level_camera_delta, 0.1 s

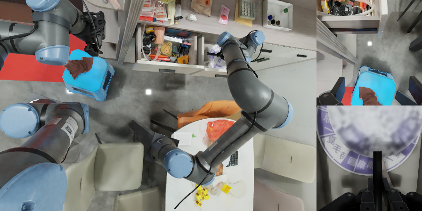R 760 950 337, 0 100 -1, -2 -1 -100, 15. L -31 738 259, 42 91 0, -1 0 -100, 88. Camera 848, 30 95 -3, 95 -30 0

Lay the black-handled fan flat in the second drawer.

R499551501500500500485 L500500500500500500500
